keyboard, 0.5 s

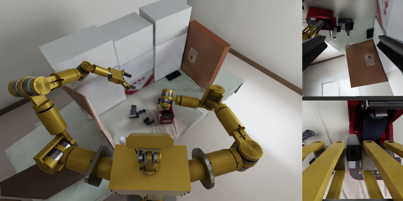R 62 1127 684, -3 88 47, 100 0 7, 0. L -141 873 758, 57 75 34, -33 -17 93, 90. Camera 1255, -1 83 56, 100 1 0

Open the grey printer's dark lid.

R> d6 r25 w3
